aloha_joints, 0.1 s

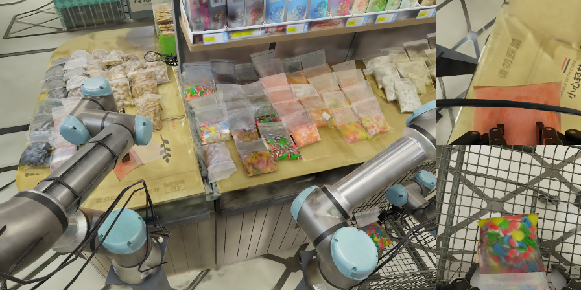R joints 29 -33 109 -161 -91 -85, 367 -701 -260, -7 7 -100, -41 91 9, 88. L joints 85 -118 135 -107 -90 43, 284 411 153, -1 0 -100, 75 66 -1, 36. Camera -319 22 924, 67 6 -74, 9 -100 1
[1.480, -2.062, 2.365, -1.868, -1.575, 0.752, 0.41, 0.510, -0.576, 1.906, -2.806, -1.589, -1.480, 1.00]

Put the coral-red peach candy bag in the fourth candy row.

[1.127, -2.022, 2.343, -1.889, -1.577, 0.224, 0.00, 0.510, -0.576, 1.906, -2.806, -1.589, -1.480, 1.00]
